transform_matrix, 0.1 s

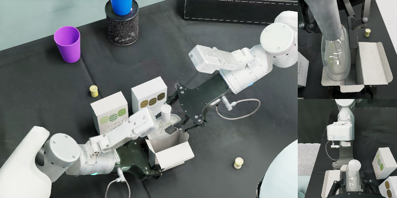R 413 8 158, -4 87 -49, 100 4 -1, 28. L 397 41 43, 2 -77 -64, -100 -3 0, 36. Camera 6 207 961, 50 -19 -85, -36 -93 0
right matrix: -0.014 0.999 -0.038 0.413 0.486 0.040 0.873 0.008 0.874 -0.006 -0.486 0.158; gripper: 0.028
left matrix: 0.016 -1.000 0.022 0.397 -0.638 -0.027 -0.770 0.041 0.770 -0.002 -0.638 0.043; gripper: 0.036

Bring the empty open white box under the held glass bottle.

right matrix: -0.017 0.999 -0.037 0.403 0.485 0.040 0.873 0.007 0.874 -0.003 -0.485 0.159; gripper: 0.000
left matrix: 0.016 -1.000 0.022 0.397 -0.638 -0.027 -0.769 0.041 0.770 -0.002 -0.638 0.043; gripper: 0.033
